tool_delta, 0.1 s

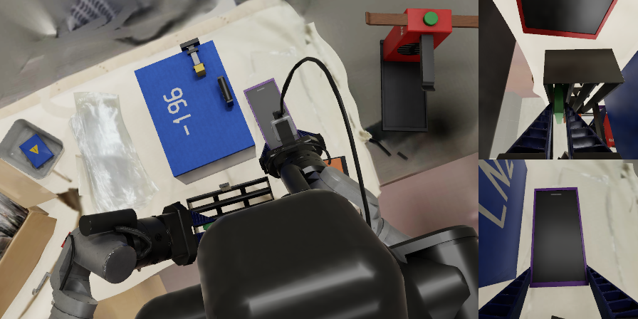R 98 1082 229, -20 77 61, 92 -6 39, 76. L -60 1059 35, 60 78 18, -27 -1 96, 20. Camera 1110, 0 99 17, 100 0 0

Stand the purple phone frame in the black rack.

R517506487504501500459 L499500499500500500506
